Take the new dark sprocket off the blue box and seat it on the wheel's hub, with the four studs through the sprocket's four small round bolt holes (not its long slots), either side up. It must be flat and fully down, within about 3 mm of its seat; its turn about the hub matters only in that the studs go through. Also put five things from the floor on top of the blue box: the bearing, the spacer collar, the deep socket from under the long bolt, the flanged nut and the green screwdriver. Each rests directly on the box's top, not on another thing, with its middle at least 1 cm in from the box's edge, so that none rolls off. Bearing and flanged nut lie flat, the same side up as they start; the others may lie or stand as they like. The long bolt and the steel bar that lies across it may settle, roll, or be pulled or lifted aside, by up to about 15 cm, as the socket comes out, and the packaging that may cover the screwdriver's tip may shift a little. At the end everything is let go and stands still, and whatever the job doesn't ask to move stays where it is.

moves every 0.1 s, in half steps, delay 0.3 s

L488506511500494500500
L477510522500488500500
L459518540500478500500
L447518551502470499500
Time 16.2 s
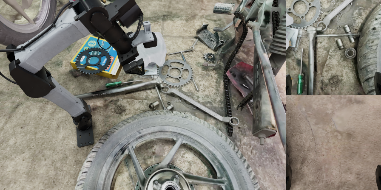C557 R550621145549587510522499402098 L496624363545589512526500403098

L451512544503474497500
L449514545503474497500
L445518550503472497500
L445518550504472499500
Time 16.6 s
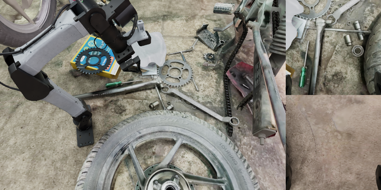C557 R550621145549587510522499402098 L489628369541590516538499407098

L446518549504474499500
L445520552504472499500
L445520550504474499500
L443520550504474501500
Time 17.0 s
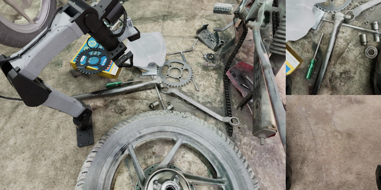C557 R550621145549587510522499402098 L482631377538590522552500414098

L443520552502472501500
L446520549502474499500
L445522550504474499500
L443524550502472501500
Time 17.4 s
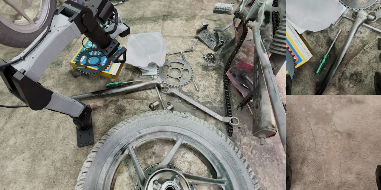C557 R550621145549587510522499402098 L473635386533590529566500425098

L446522547502474501500
L447528551502474501500
L444534554499470502500
L446536547497472503500
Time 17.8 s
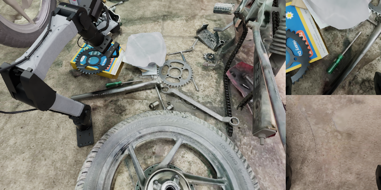C557 R550621145549587510522499402098 L463638395527589536578501438098

L446538547499470502500
L443542550499466502500
L447542545499468502500
L448550541498466501500
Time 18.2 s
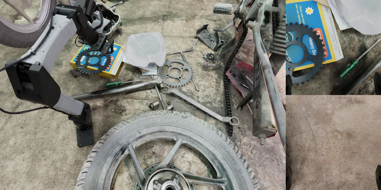C557 R550621145549587510522499402098 L454643405521589541588502452098

L446556540498464501500
L450554535498464501500
L454556530497466503500
L458552527497468503500
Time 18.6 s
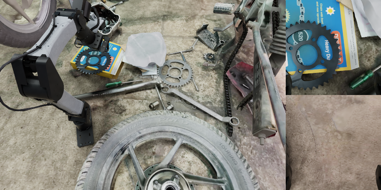C557 R550621145549587510522499402098 L446650413514589545594502466098

L462548524498470501500
L465544519498474501500
L474532511499480502500
L476526510499482502500
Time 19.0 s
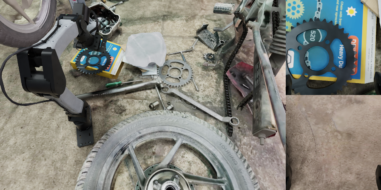C557 R550621145549587510522499402098 L441657418507589546598503480098

L479524508499484502500
L479524508498484501500
L479522506498486501500
L479520508499486502500
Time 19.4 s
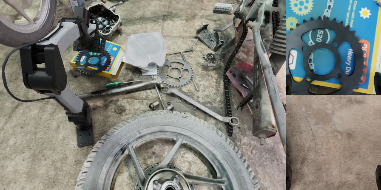C557 R550621145549587510522499402098 L438662421502589546599503489098

L481520509499488502500
L481520507499488502500
L484516504499490502500
L487512500499492502500
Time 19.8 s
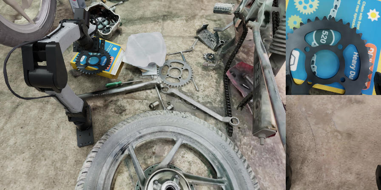C557 R550621145549587510522499402098 L436665423500589546600503495098

L487508500499494502500
L489508501
L489506501
L489506501
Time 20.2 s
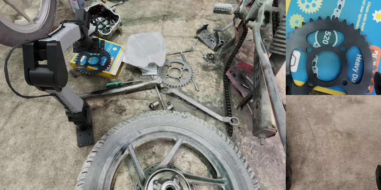C557 R550621145549587510522499402098 L435667423498589546600503497098

L489506501
L489506501
L489506501
L492506500
L496504499
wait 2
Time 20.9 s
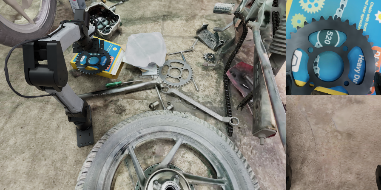C557 R550621145549587510522499402098 L434667423497589546600504498098

hold
L494526500498500501500
L490546499
L489546495493502502500
L492542493493502502500
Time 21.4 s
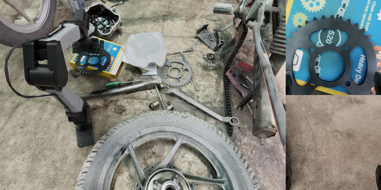C557 R550621145549587510522499402098 L434668424497589546600504499098

L494534500
L494536498
L497528497497504503500
L499522498
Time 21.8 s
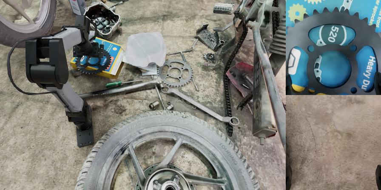C557 R550621145549587510522499402098 L432675424496590544600504501098

L500518500
L501518498
L501518498
L501514498
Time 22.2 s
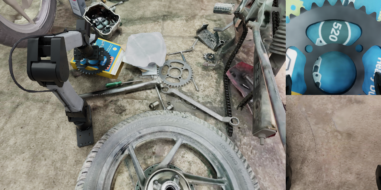C557 R550621145549587510522499402098 L431680424495590544600505501098

L501512504
L500510508502504501500
L500506506
hold
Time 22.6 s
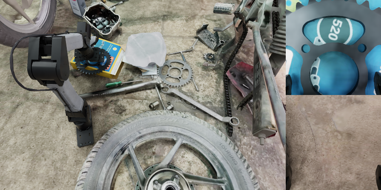C557 R550621145549587510522499402098 L431682423495590543600505501098

hold
hold
hold
L502500501500504500460
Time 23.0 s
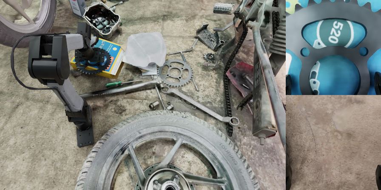C557 R550621145549587510522499402098 L431683424495590544600505501098

L502500501500502500460
L500500500500502500460
L498500499500500500460
L498500499500500500460
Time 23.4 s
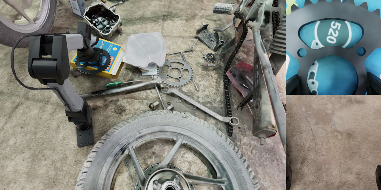C557 R550621145549587510522499402098 L432683424496590544600505499079

L499482502
L499462504
L498436506
L500410515
L501390525512500502490
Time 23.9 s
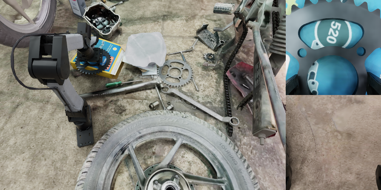C557 R550621145549587510522499402098 L431683424496590544600505499079

L501372540518500501490
L501360552527500500490
L501354561533500501490
L501380552531500501490
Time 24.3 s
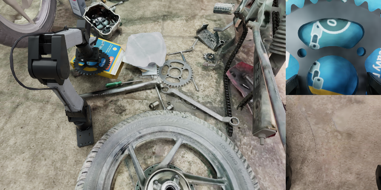C557 R550621145549587510522499402098 L431680419496595532600505498079

L501404540527500500490
L500420534525500501490
L501422532525500501490
L500420535527500500490
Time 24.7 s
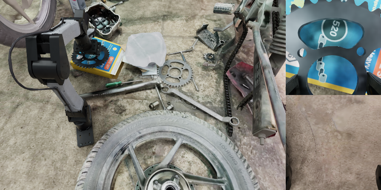C557 R550621145549587510522499402098 L431671422496594534600505498079

L500420535527500500490
L500420535527500500490
L500420535527500500490
L519414527527508500490
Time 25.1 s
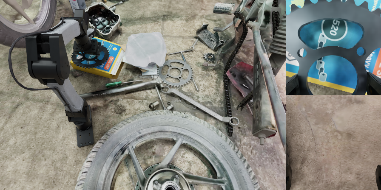C557 R550621145549587510522499402098 L431671422496594533600505498079

L537410515525518499490
L559414497520528497490
L580426484515536498490
L580434484513536498490
L584434483514536496490
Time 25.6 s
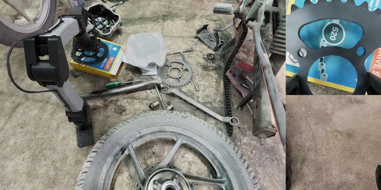C557 R550621145549587510522499402098 L433665423497592538600506496079

L585430481512538493490
L583430481514536494490
L585430480515538492490
L587430474513540491490
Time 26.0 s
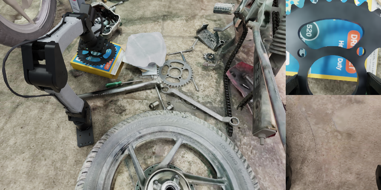C557 R550621145549587510522499402098 L444661418503593538597506478079

L583434475511538491490
L586434471511538491490
L587434467511540491490
L581438466511536491490
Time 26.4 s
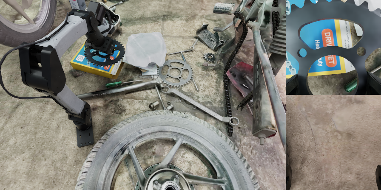C557 R550621145549587510522499402098 L455656412510593537591506460079

L580438461512538489490
L582440458510540488490
L575442460507536490490
L576444454508538488490
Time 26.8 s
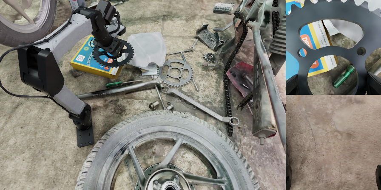C557 R550621145549587510522499402098 L466651407517593534582505443079

L577444450508540488490
L571450452505538489490
L572450446506540487490
L573450445506540487490
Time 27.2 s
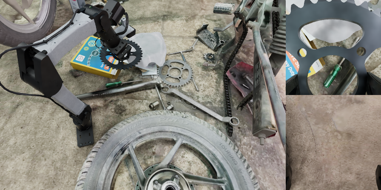C557 R550621145549587510522499402098 L476647400523592530570505429079

L566456447503536489490
L566456440502538488490
L569458435502540488490
L564464440501538490490
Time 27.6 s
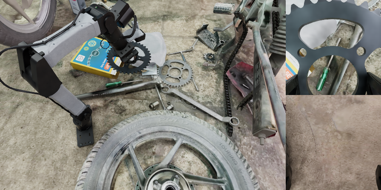C557 R550621145549587510522499402098 L485644391529592525555505417079

L566466434499540489490
L564470431498542491490
L559474436498538491490
L560476430496540493490
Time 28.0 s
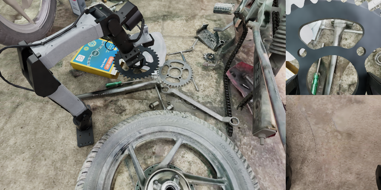C557 R550621145549587510522499402098 L492641383534592520541505409079

L558478423496540493490
L557478429496538493490
L554478422494538492490
L553478420494540492490
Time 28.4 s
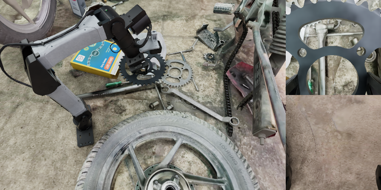C557 R550621145549587510522499402098 L499639374538592514524505403079

L548480423494538492490
L548480416493540494490
L545480411493540494490
L544482415493538494490
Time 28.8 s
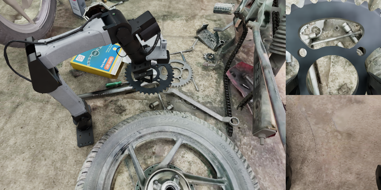C557 R550621145549587510522499402098 L506639362539592505502505400079

L541482412492538493490
L538482407492540493490
L535484410492538493490
L531484403491540495490
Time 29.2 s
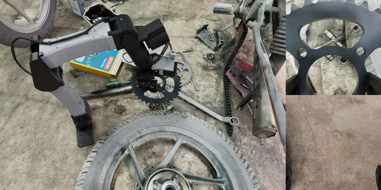C557 R550621145549587510522499402098 L512638351539592498484504401079

L530484400491540495490
L527482404491538495490
L524482399491540495490
L521482396491540495490
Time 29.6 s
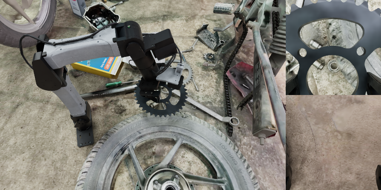C557 R550621145549587510522499402098 L516638339538592490466504406079

L518482397490540497490
L512484395489540497490
L509484392489540497490
L505484391489540497490
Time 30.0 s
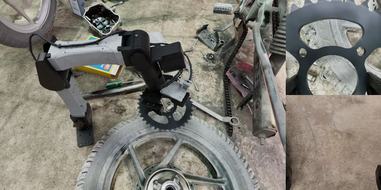C557 R550621145549587510522499402098 L518638326535592484449504414079

L502482388488540498490
L496484386488538498490
L494484386488538498490
L495484413488528498490
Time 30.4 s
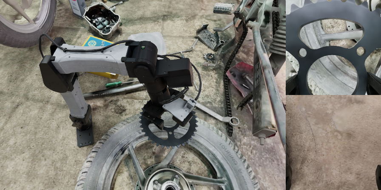C557 R550621145549587510522499402098 L520638312531592477434504425079

L494482415487528500490
L492482408489532501490
L493484391490536499490
L491486410490530499490
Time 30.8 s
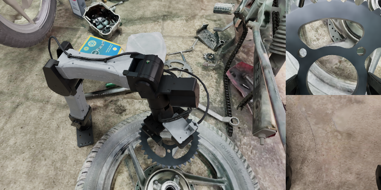C557 R550621145549587510522499402098 L519638299526593472422503437079

L488486415489528501490
L486484421489528501490
L491484418487528500490
L486486421487526500490
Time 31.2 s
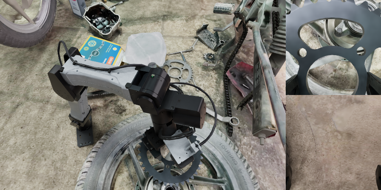C557 R550621145549587510522499402098 L519638287521593469414502449079

L485488437489520503490
L485488445489518503490
L486486448489516503490
L488488448487516502490
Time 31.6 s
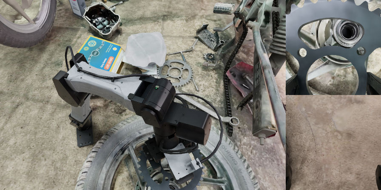C557 R550621145549587510522499402098 L519639279518593467409503458079

L486488450487516502490
L485488452487516502490
L485486452487516502490
L486486450487516502490
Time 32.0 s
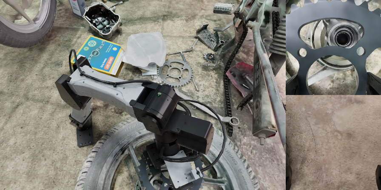C557 R550621145549587510522499402098 L518639276516593467408502462079

L484488456489514503490
L482488461488512505490
L484486468488510505490
L486484469487508502490
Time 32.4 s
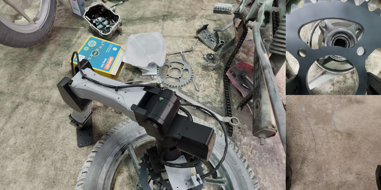C557 R550621145549587510522499402098 L518640273515593466406503466079

L486484469487508502490
L486484469487508502490
L486484469487508502490
L486484469487508502490
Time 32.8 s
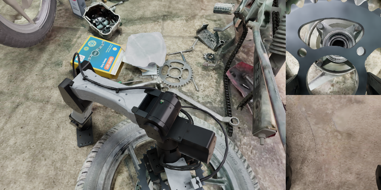C557 R550621145549587510522499402098 L518640272514593466406502467079

L486484469487508502490
L486484469487508502490
L488484471489506503490
L492488479491504502490
L495494490
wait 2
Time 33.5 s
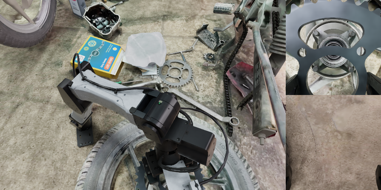C557 R550621145549587510522499402098 L517638269513592462405501470079

hold
L502516488498502499490
L504528478497504495490
L501530482
L486538490503504503490
